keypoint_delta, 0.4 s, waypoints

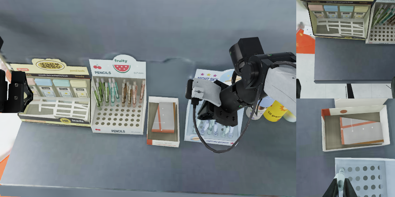R 139 571 334, -49 87 10, 14 -4 99, 9. L -272 382 265, 1 87 49, 100 -1 -1, 98. Camera 706, 0 83 56, 100 0 0

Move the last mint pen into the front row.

R501492496497500490502497519 L500500500504499500495500500
